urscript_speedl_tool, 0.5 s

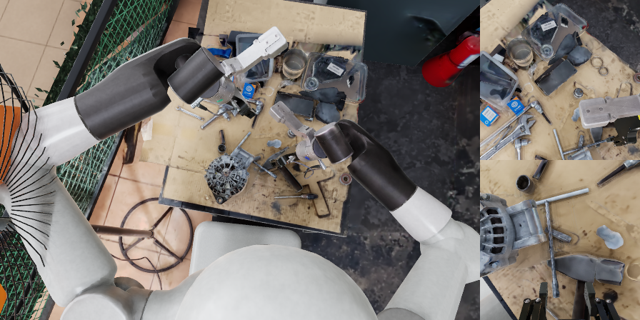R 119 974 224, -39 92 9, 74 26 62, 43. L 10 749 312, 33 92 21, 56 -1 -83, 57. Camera 1103, 0 98 22, 100 0 0

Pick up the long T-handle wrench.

speedl(in_tool([0.004, -0.025, 0.067, 0.15, -0.18, -0.11]), a=5) # right
rq_move(114) # right
speedl(in_tool([-0.084, 0.059, -0.044, -0.07, -0.42, 0.26]), a=5) # left
rq_move(59) # left
